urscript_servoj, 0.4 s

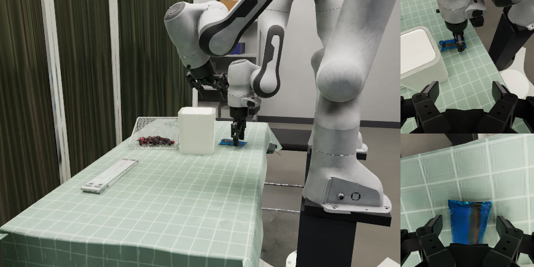R joints 26 10 -13 -161 -9 169 161, 348 -178 24, -1 -7 -100, 7 99 -7, 75. L joints -6 -13 -1 -145 -43 116 79, 386 80 257, -17 -60 -79, -96 27 0, 75. Camera 59 1199 446, 31 -91 -27, -95 -32 0
servoj([0.4510, 0.1761, -0.2307, -2.8154, -0.1519, 2.9538, 2.8049]) # right
rq_move(30) # right
servoj([-0.1011, -0.2329, -0.0090, -2.5234, -0.7466, 2.0258, 1.3838]) # left
rq_move(30) # left

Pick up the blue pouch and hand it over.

servoj([0.4678, 0.2111, -0.2408, -2.7993, -0.1198, 2.9778, 2.7791]) # right
